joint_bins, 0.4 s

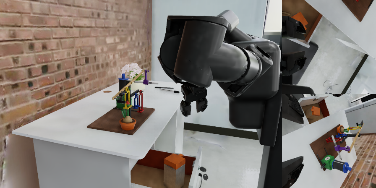R joints 75 -63 -98 -139 -71 42 51, 320 -279 191, 40 69 -61, 87 -50 0, 82. L joints 47 108 62 -159 136 42 22, 165 46 101, 4 -60 -80, -86 -43 28, 30. Camera 55 958 423, 34 -90 -27, -94 -35 0

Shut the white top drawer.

128 128 128 128 128 128 128 254 144 120 120 131 118 118 122 95
